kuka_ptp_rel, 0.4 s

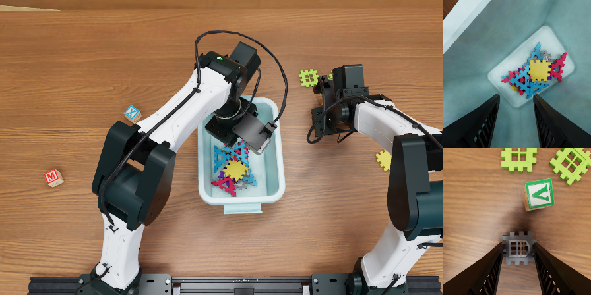R joints 5 110 62 -23 -2 -5, 397 -218 24, 32 5 -95, 16 -99 1, 44. L joints -31 122 99 -67 12 97, 333 6 92, -10 -20 -98, -79 61 -4, 51. Camera 13 33 896, 34 1 -94, 0 -100 -1

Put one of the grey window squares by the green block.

R: PTP_REL {A1 -0.06, A2 0.08, A3 -0.04, A4 -0.03, A5 -0.05, A6 0.00}
R: GRIP(38.6)
L: PTP_REL {A1 -0.03, A2 -0.23, A3 -0.45, A4 0.48, A5 -0.12, A6 0.12}
L: GRIP(49.5)
